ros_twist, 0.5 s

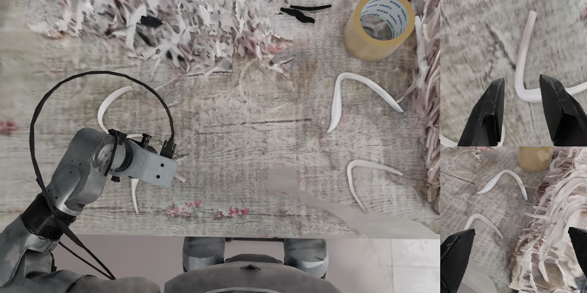R 162 -352 184, 71 40 -58, 47 -88 -4, 82. L 206 193 59, -3 -19 -98, -94 33 -3, 29. Camera 155 -3 704, 13 9 -99, 1 -100 -9

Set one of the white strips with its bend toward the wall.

right_twist: {linear: {x: 0.000, y: 0.000, z: 0.000}, angular: {x: 0.00, y: 0.00, z: 0.00}}
right_gripper: {position: 0.082}
left_twist: {linear: {x: -0.003, y: -0.001, z: -0.006}, angular: {x: 0.01, y: 0.05, z: -0.13}}
left_gripper: {position: 0.027}
